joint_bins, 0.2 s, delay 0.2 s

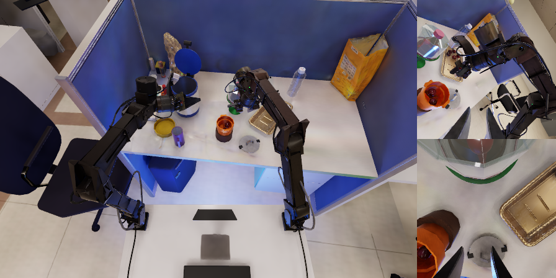R joints 20 128 129 -78 4 10, 452 -137 141, 20 1 -98, 18 -98 3, 30. L joints -13 83 74 -12 52 -32, 359 67 316, 32 -92 -21, -52 -36 77, 20. Camera -172 12 916, 52 1 -85, 1 -100 -1

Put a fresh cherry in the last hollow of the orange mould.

112 136 126 141 135 152 99 128 128 128 128 128 128 59
